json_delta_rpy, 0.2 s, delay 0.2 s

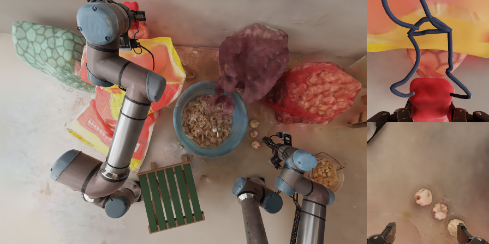R 311 -446 189, 9 -10 -99, 74 67 0, 88. L 854 254 540, 67 1 -75, -2 100 0, 49. Camera 420 72 1095, 5 -2 -100, -2 -100 1

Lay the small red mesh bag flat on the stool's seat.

{"left": {"position": {"x": -13.5, "y": 0.8, "z": 3.0}, "rotation": {"roll": -0.1, "pitch": 0.3, "yaw": -1.8}, "grip": 0.11}}
